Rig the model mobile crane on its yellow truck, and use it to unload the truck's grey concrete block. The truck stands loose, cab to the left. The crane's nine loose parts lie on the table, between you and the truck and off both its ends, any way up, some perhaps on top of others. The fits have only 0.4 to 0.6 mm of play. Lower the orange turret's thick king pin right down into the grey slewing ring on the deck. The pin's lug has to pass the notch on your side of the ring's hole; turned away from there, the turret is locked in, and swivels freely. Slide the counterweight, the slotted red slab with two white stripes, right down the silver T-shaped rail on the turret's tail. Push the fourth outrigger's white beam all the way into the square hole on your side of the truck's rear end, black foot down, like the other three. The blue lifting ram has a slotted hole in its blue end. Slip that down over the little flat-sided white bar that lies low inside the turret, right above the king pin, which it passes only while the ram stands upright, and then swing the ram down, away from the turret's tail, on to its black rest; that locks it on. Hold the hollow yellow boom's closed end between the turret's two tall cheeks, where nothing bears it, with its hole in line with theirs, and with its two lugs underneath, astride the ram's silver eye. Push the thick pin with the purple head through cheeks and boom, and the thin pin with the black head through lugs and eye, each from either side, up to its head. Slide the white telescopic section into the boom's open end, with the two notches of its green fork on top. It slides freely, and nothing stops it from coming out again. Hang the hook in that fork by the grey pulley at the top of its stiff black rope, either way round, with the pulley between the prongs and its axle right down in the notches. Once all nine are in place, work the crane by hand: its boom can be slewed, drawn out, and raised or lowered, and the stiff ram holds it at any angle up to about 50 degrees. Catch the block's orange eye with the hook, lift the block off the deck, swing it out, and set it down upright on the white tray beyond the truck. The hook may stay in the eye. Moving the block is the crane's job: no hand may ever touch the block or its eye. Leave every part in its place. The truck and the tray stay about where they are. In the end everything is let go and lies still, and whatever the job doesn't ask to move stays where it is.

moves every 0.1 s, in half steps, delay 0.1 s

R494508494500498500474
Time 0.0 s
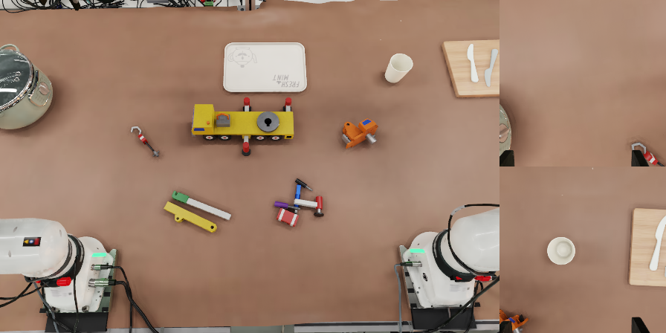C569 R646635423500600509600499510089e638592301 L377665423497600501598503480090e374593303

R488516489498498499474
R468538474498492499475
R451554460498490499493
R426578438497484496500
R412592417497480496500
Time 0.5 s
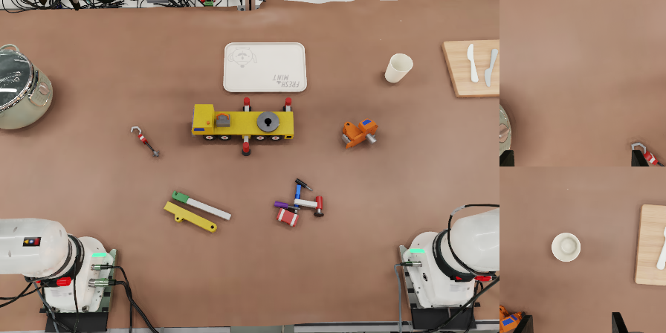C569 R640643421499600506599500514063e637591298 L377665423497600501598503480090e374593303

R405602402497478494500
R407606394497478494500
R408608392497478494500
R411610394498480495500
R414610398498480495500
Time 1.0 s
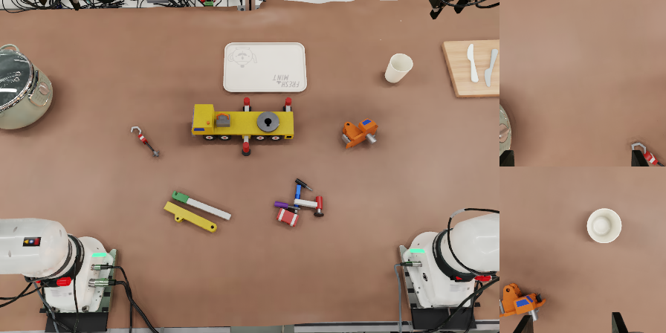C569 R620664406500600501596500529063e635588288 L377665423497600501598503480090e374593303

R415608401498480495500
R413608404498480495500
R412606406500482496500
R413604409499482497500
R413602409499482497500
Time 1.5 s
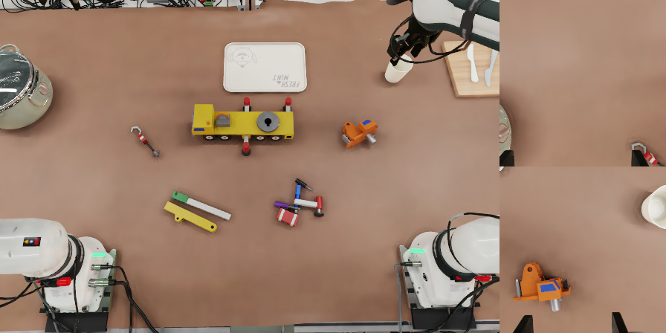C569 R601687390502600496590500543063e633587282 L377665423497600501598503480090e374593303

R423588419498484499500
R429576429498488499500
R448552448500492500500
R461536466
R477518483
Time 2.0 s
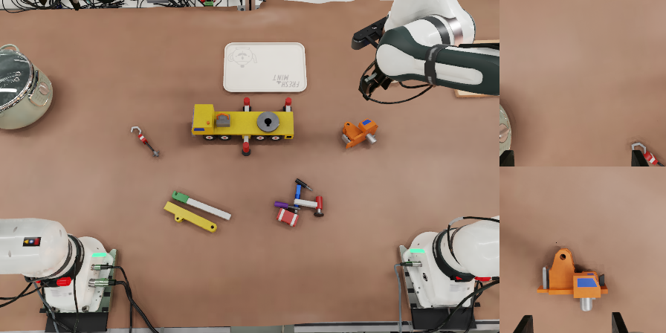C569 R589702377504600494585500552063e631587281 L377665423497600501598503480090e374593303

R488508493
R492502498
R491500500
R491500500
R492500498
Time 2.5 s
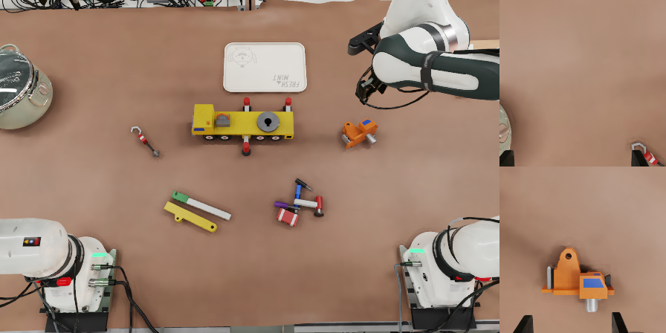C569 R588703377504600495585499552063e631587281 L377665423497600501598503480090e374593303

R492500498
R495500497
R496498498
hold
hold
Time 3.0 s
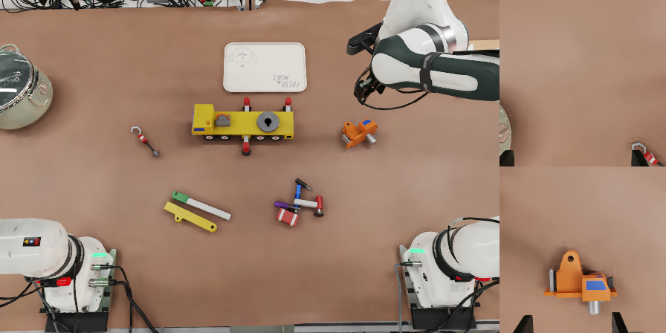C569 R587703377503600495586500551063e631587281 L377665423497600501598503480090e374593303

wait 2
R506506497
R507514495
R517536489496498500500
R526556485
R540582480492498498500
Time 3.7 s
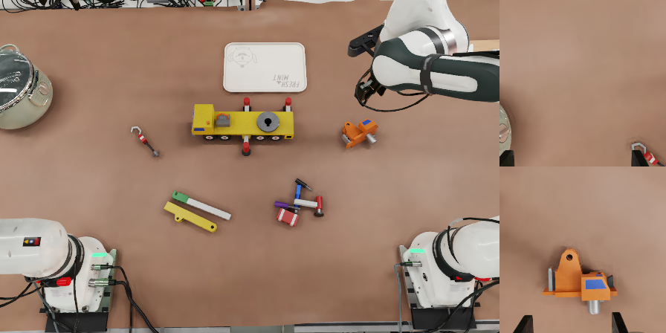C569 R589707375503600494587500550063e631587282 L377665423497600501598503480090e374593303

R547604480490496497500
R546606481489496499500
R546600486490494497500
R535576494492494498500
R528554499495492497500
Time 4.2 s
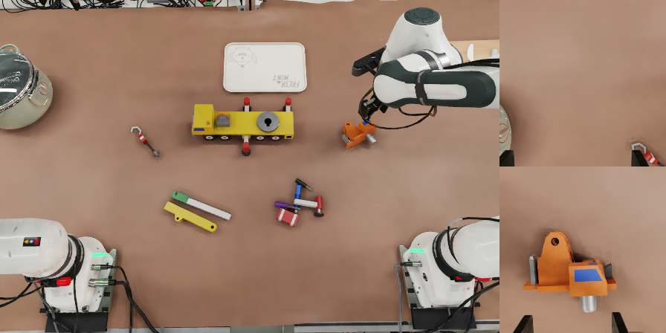C569 R596724370504599489588502548063e630588287 L377665423497600501598503480090e374593303

R520530504496492498500
R516514508498492499500
R513506509501492498500
R513504509501492498500
R513504509501492498500
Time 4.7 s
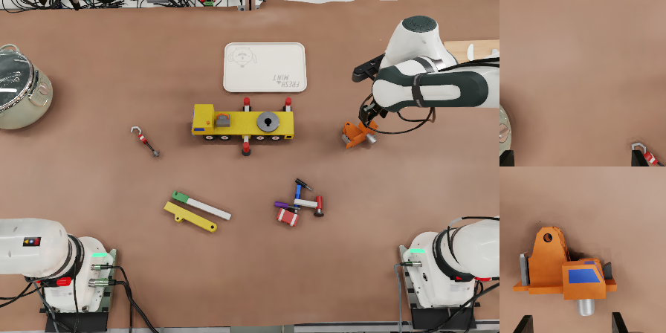C569 R597727370504599488587503548063e629588290 L377665423497600501598503480090e374593303

R514504507499492497500
R512504507499494497500
R509504505
R503504504
R499504502
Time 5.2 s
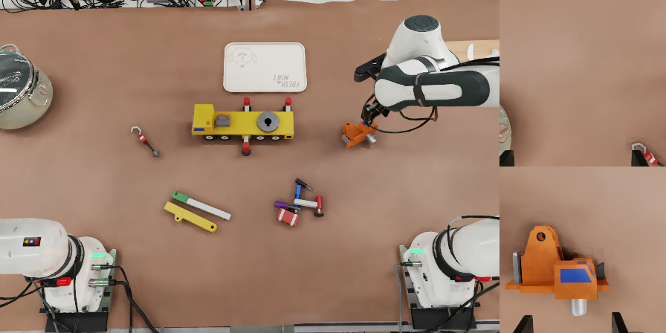C569 R599727371505599488586502551063e630588290 L377665423497600501598503480090e374593303

R496502503
R496500503
R498498504
R498498504
hold
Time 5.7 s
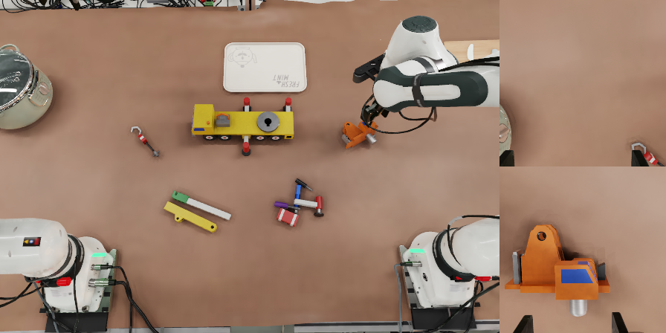C569 R599727371505599488586502551063e629589291 L377665423497600501598503480090e374593303

hold
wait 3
R500508500
R498516504
R496538507
R493558512
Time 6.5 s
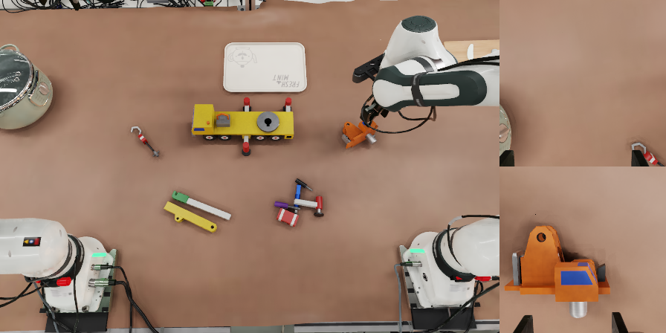C569 R598729371505599487586502552063e629589293 L377665423497600501598503480090e374593303

R494566511
R496568507
R498558504
R499548502
R501532503
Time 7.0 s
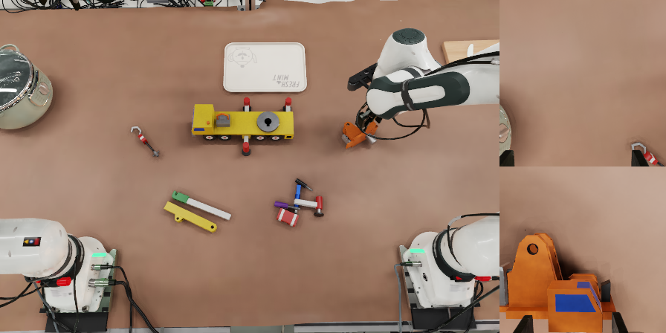C569 R598740371505599486585503552063e627592300 L377665423497600501598503480090e374593303

R501522503
R501510503
R500504504
R500500504
R500500504
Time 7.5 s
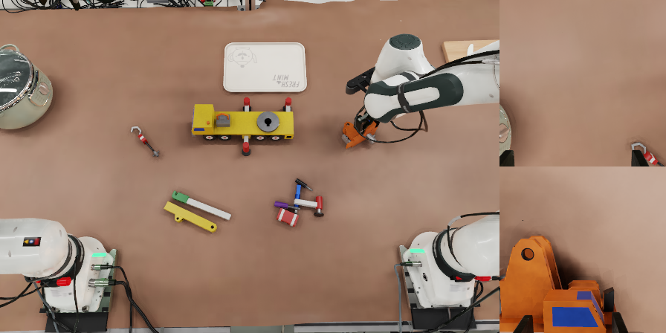C569 R598743371505599486585503552063e626593303 L377665423497600501598503480090e374593303

hold
hold
hold
hold
hold
R502502496
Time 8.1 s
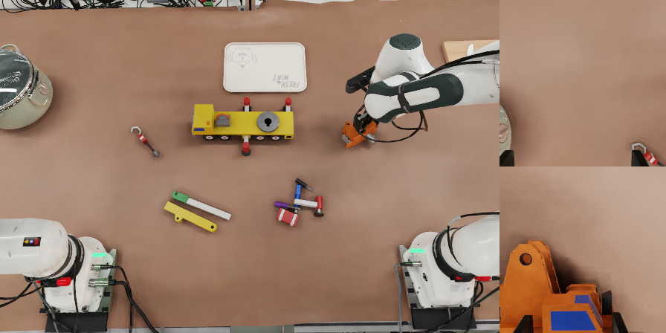C569 R598743372505599488586502551063e627593303 L377665423497600501598503480090e374593303

R503502495
R503500495
R502500496
hold
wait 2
R498498499500500500460
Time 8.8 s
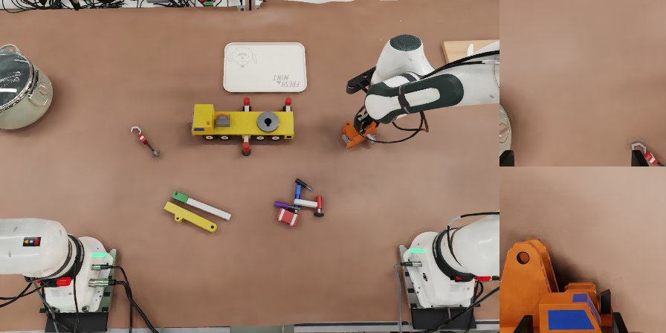C569 R598743372505599488586502551063e627593303 L377665423497600501598503480090e374593303

R498498499500500500460
R498498499500500500460
R498500495499500502460
R497500496499500502460
R497500496499500502460
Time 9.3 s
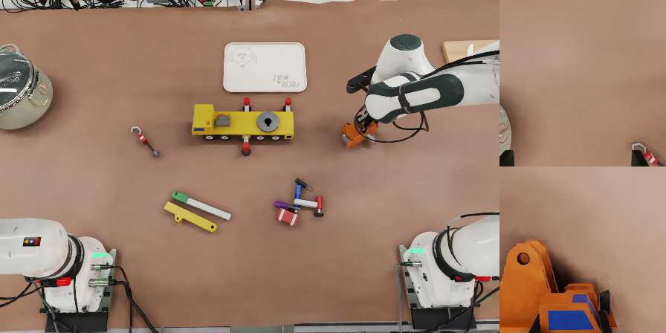C569 R598743372505599488586502551043e627593303 L377665423497600501598503480090e374593303

R497500496
R497500496
R497500496
R497500496
R497488496
R497476496
R497444496
R497414496
R499404497
R500406500
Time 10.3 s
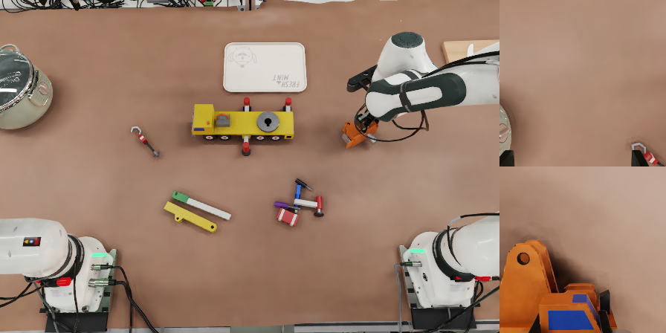C569 R598738371505599487587502550043e627592300 L377665423497600501598503480090e374593303

R501430503
R502454501
R502474501
R501482498
R500484500
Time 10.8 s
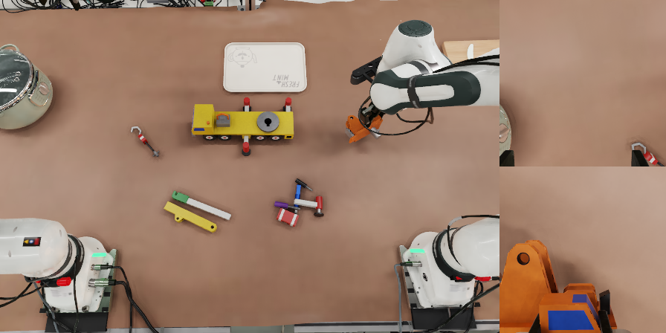C569 R598731371505599488587502550043e629590294 L377665423497600501598503480090e374593303

R500482500
R501482503
R500484504
R500486504
R502492505
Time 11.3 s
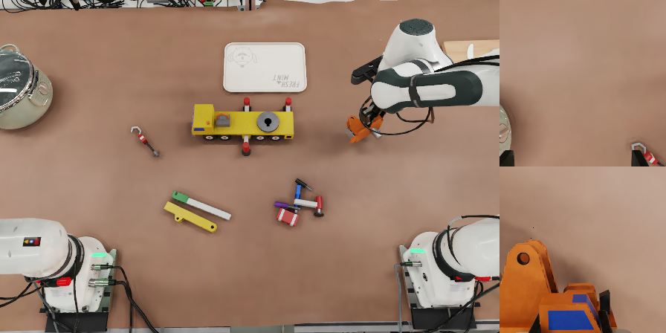C569 R598729371504599488586502551043e629589293 L377665423497600501598503480090e374593303

R503498504
R503502504
R503504504
R501504503
R499504502
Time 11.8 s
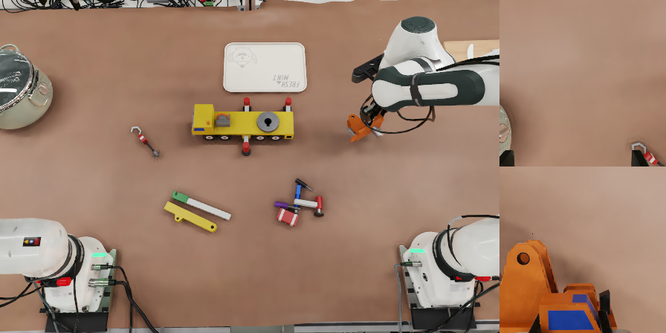C569 R598729371504599488586502551043e629589292 L377665423497600501598503480090e374593303

R499504502
R499504502
R499504502
R499504502
R499504502
R490498502502498501490 L512502495499500497466
R480494503501496503490 L521504491497502494466
R452478506503490506490 L553508476493504483468
